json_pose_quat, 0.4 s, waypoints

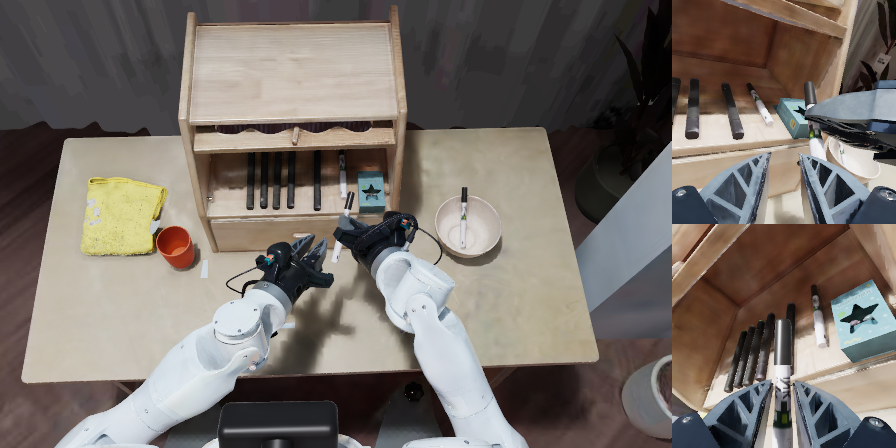R 480 -98 248, 79 43 -44, 7 -76 -64, 14. L 439 -46 244, 81 -49 -33, -40 -87 30, 21. Camera -39 -46 1272, 45 -3 -89, -2 -100 2
{"right": {"position": [0.480, -0.098, 0.248], "rotation": [0.320, -0.839, 0.122, -0.423], "gripper": 0.014}, "left": {"position": [0.439, -0.046, 0.244], "rotation": [0.244, 0.810, -0.089, 0.526], "gripper": 0.021}}

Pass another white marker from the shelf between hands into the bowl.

{"right": {"position": [0.484, -0.255, 0.211], "rotation": [0.107, -0.853, 0.045, -0.510], "gripper": 0.000}, "left": {"position": [0.505, -0.095, 0.217], "rotation": [0.086, 0.857, -0.123, 0.493], "gripper": 0.020}}
